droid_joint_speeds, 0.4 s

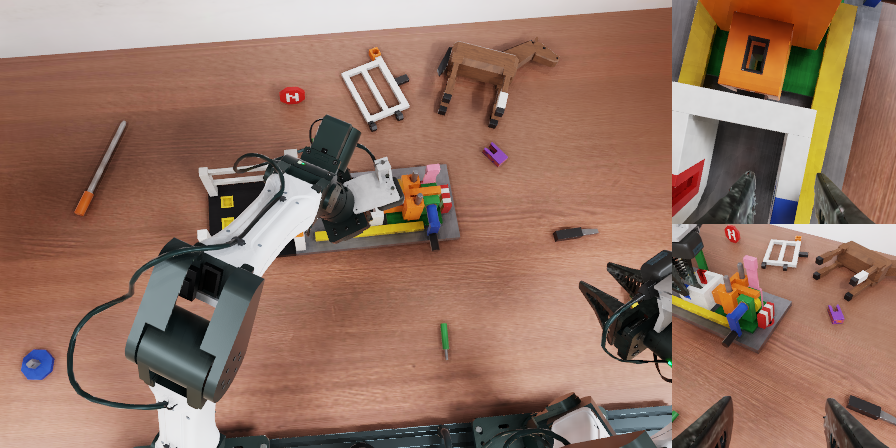R joints -67 61 44 -79 -63 -98, 189 -302 218, 79 41 -45, 46 -89 1, 43. L joints -30 116 78 -34 19 44, 358 -14 64, 10 -43 -89, -97 -24 1, 26. Camera 49 61 910, 33 -4 -94, -8 -100 1

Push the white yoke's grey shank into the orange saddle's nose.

[0.00, 0.00, 0.00, 0.00, 0.00, 0.00, 0.56, 0.04, 0.05, 0.14, -0.11, 0.01, 0.03, 0.89]
